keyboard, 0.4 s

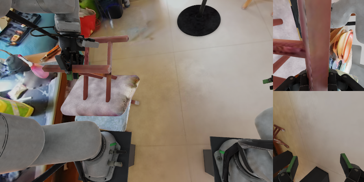R 610 890 354, -68 73 11, 71 68 -16, 91. L -357 472 284, -13 60 -79, -17 -80 -57, 30. Camera 1130, -17 91 38, 98 18 0

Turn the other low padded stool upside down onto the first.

L> d1 f1 x30
